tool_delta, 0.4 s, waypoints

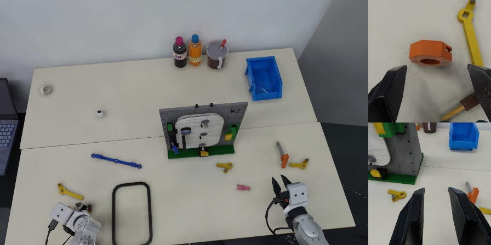R 268 838 215, -23 33 92, 97 1 24, 24. L -404 974 133, -61 72 33, 45 -3 89, 63. Camera 1017, -2 90 44, 100 2 0

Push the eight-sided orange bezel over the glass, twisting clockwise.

R500500500500500500501 L505491501503501500501
